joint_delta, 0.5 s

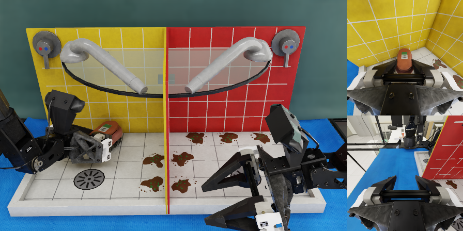R joints 12 0 57 17 -40 -10, -45 -54 130, 0 95 -31, 100 0 1, 61. L joints 15 19 60 -52 -65 9, 235 177 58, 86 -41 -31, -43 -90 0, 45. Camera -407 -1 508, 85 1 -52, 0 -100 0

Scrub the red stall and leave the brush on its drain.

R500500500500500500501 L467481588348453450455
